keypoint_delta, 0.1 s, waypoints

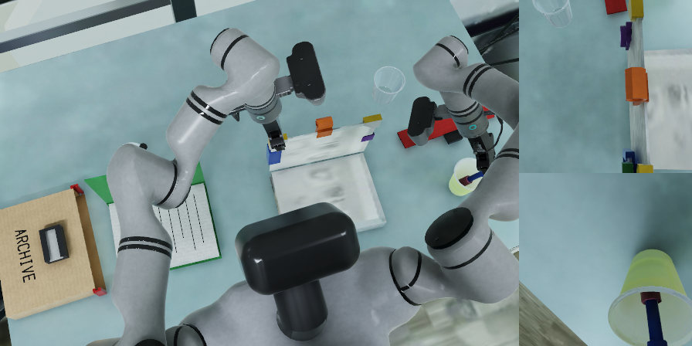R 485 1079 427, 53 79 -30, 27 18 94, 16. L 33 949 443, 18 98 11, 22 7 -97, 36. Camera 1194, 0 93 36, 100 0 0

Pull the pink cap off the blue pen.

R499423501506503517496497486 L464451442566477537560464543
